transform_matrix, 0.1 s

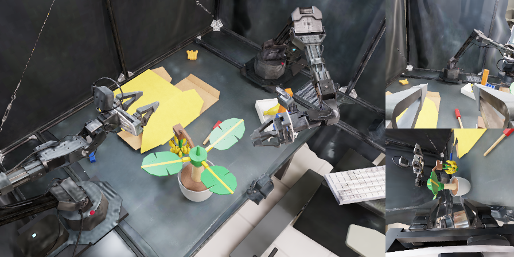R -260 6 206, 60 72 -34, -7 -38 -92, 48. L 12 176 305, 4 -100 1, -99 -3 10, 63. Camera -510 512 918, 45 -44 -78, -71 -71 0
right matrix: 0.797 -0.071 0.600 -0.260 -0.578 -0.379 0.723 0.006 0.176 -0.923 -0.343 0.206; gripper: 0.048
left matrix: 0.095 -0.995 0.036 0.012 0.016 -0.035 -0.999 0.176 0.995 0.096 0.013 0.305; gripper: 0.063

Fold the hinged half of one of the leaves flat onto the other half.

right matrix: 0.798 -0.072 0.598 -0.260 -0.578 -0.370 0.727 0.008 0.169 -0.926 -0.337 0.210
left matrix: 0.095 -0.995 0.036 0.012 0.018 -0.034 -0.999 0.176 0.995 0.096 0.014 0.305
